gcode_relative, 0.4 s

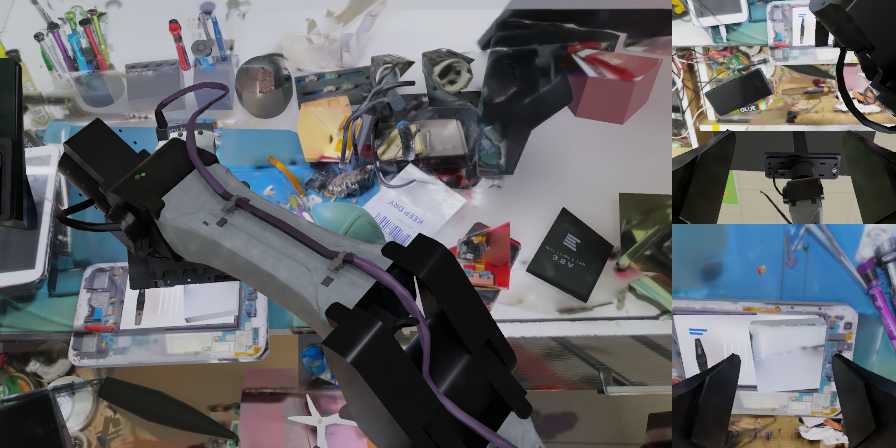R 370 165 49, 46 3 -89, 7 -100 1, 75. L 268 273 323, 47 1 -88, 0 -100 -1, 87. Camera -5 -1 721, 54 3 -84, 0 -100 -3

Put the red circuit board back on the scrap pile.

T1 G91 G1 X-6.5 Y-47.9 Z28.4 A-0.1 B0.1 C0.1 S75.6
